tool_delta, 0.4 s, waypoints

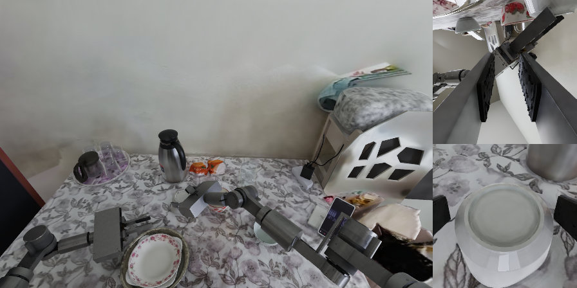R -145 730 576, -65 58 49, 60 0 80, 94. L -255 696 433, 94 2 35, -34 -16 93, 20. Base. Camera 798, 0 61 80, 100 0 0

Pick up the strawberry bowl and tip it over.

R515497489500500500500 L500500500500500500499 B500500500
